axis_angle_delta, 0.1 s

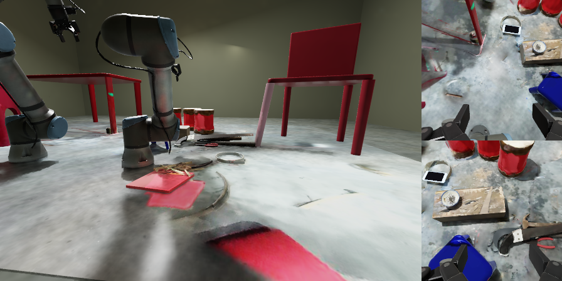R 367 -369 428, 49 1 -87, -2 -100 -2, 87. L 255 188 638, 40 0 -91, 0 -100 0, 88. Camera -838 -757 312, 97 10 -21, 11 -99 1

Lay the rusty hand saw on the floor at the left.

left position: -4.6 -1.5 4.0; rotation: -0.22 0.97 -0.14 1.1
